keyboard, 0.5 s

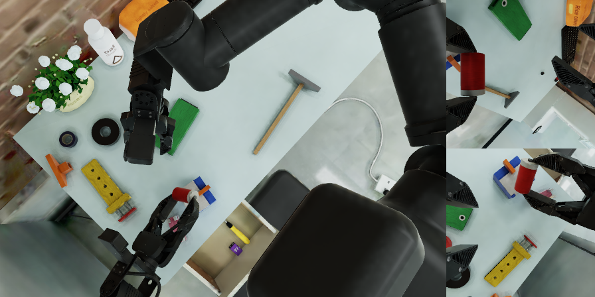R -171 766 132, -17 93 -32, -98 -15 10, 52. L -92 832 16, 46 38 80, 80 -58 -18, 61. Camera 998, 0 99 17, 100 0 0

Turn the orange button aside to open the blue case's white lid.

R> d14 f47 s34 i1 e12 j1 x16 L> d27 f19 s25 i6 e7 j13 x41
